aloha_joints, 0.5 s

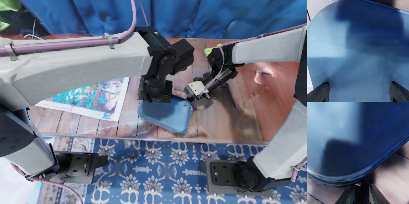R joints 10 122 69 -53 -36 -116, 280 -161 14, -31 54 -78, 86 52 2, 14. L joints -53 120 97 -68 -1 -48, 240 -8 98, 1 1 -100, -9 -100 -1, 57. Camera 59 -21 529, 36 4 -93, 5 -100 -2
[-0.928, 2.086, 1.695, -1.183, -0.013, -0.844, 0.64, 0.175, 2.122, 1.209, -0.917, -0.631, -2.032, 0.15]

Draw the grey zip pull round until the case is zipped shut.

[-0.929, 2.117, 1.645, -1.116, -0.005, -0.854, 0.64, 0.178, 2.101, 1.205, -0.937, -0.623, -1.952, 0.14]
